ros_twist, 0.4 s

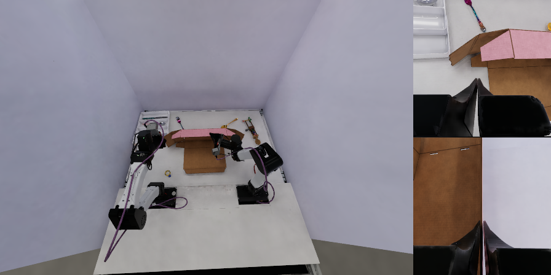R 350 -37 185, 39 92 -2, 8 -1 100, 3. L 289 263 231, 85 -18 -49, -7 -97 24, 0. Camera -167 16 957, 54 -3 -84, -3 -100 1

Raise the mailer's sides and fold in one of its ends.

right_twist: {linear: {x: 0.000, y: 0.000, z: 0.007}, angular: {x: 0.02, y: -0.04, z: 0.00}}
right_gripper: {position: 0.000}
left_twist: {linear: {x: -0.001, y: -0.001, z: 0.001}, angular: {x: 0.00, y: -0.01, z: -0.01}}
left_gripper: {position: 0.000}
